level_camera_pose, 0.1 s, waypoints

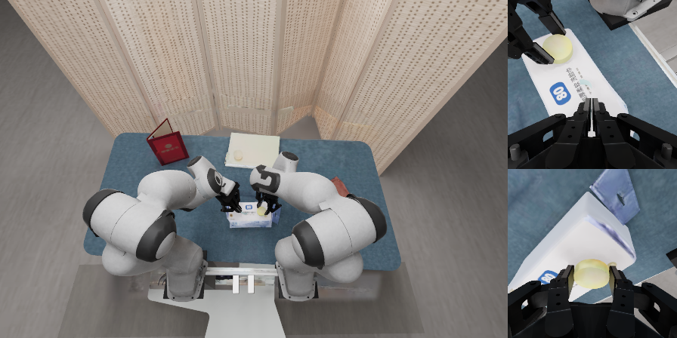R 63 1138 419, -28 91 -32, 71 -3 -70, 39. L -54 1133 413, 50 81 -30, -47 -3 -88, 2. Camera 1264, 1 88 48, 100 -2 0
R516785355472591468571497430039 L487783353550581470453497412002

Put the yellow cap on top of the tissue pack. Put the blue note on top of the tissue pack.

R515785356470591470570500429000 L487785355551582473452500412000
